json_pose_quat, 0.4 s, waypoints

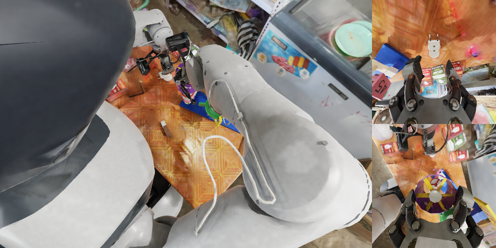R 390 72 300, 17 47 -87, 94 -35 -1, 97. L 430 253 102, 0 0 -100, 31 95 0, 54. Camera 128 -177 925, 20 19 -96, 71 -71 1
{"right": {"position": [0.390, 0.072, 0.300], "rotation": [0.151, -0.795, -0.549, -0.210], "gripper": 0.097}, "left": {"position": [0.430, 0.253, 0.102], "rotation": [0.000, 0.156, 0.988, 0.000], "gripper": 0.054}}

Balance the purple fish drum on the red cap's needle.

{"right": {"position": [0.392, 0.071, 0.265], "rotation": [0.152, -0.795, -0.548, -0.211], "gripper": 0.092}, "left": {"position": [0.429, 0.255, 0.100], "rotation": [-0.002, 0.155, 0.988, 0.001], "gripper": 0.053}}
